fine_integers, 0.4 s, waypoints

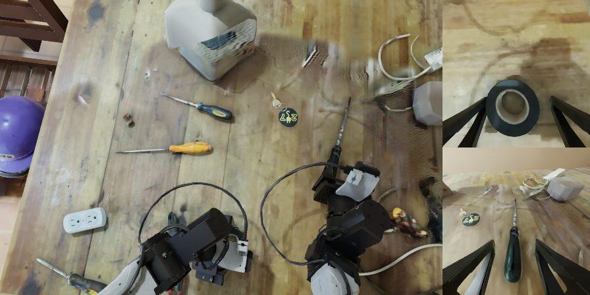R 512 -457 77, 86 -20 -47, -21 -98 4, 63. L 305 -217 17, -2 -59 -81, -100 4 0, 98. Camera 385 -163 744, 21 -1 -98, 11 -99 4
51240,-45749,7719,25671,-2429,15387,6332,30545,-21746,1696,18239,-18904,5887,9762

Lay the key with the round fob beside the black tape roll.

51241,-45748,7718,25673,-2446,15382,6414,31253,-21127,7011,18833,-18475,6227,9820
